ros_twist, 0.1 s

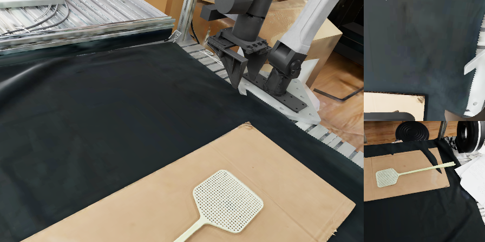R 207 1 113, 0 0 -100, -100 -5 0, 73. Camera 797 283 445, -64 -46 -62, -70 67 23

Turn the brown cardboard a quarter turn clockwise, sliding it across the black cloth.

finished: true
